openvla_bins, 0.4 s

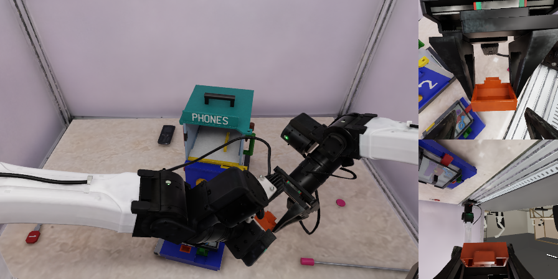R 119 157 545, -70 71 1, 56 57 -60, 50. L 87 163 527, 57 25 78, 56 58 -59, 84. Camera 664, 0 -76 -65

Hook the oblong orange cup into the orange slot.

128 128 128 128 128 128 26 128 128 128 127 128 128 231
